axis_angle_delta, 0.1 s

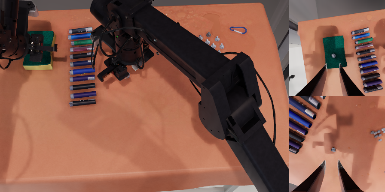R 400 7 52, 3 2 -100, 61 -79 0, 25. L 457 246 75, 44 -5 -89, -13 -99 -1, 26. Camera -31 -9 850, 42 -2 -91, -4 -100 0

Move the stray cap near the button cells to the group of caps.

right position: 0.0 0.0 0.0; rotation: 0.69 0.60 0.41 0.3; gripper: 2.6
left gripper: 2.6
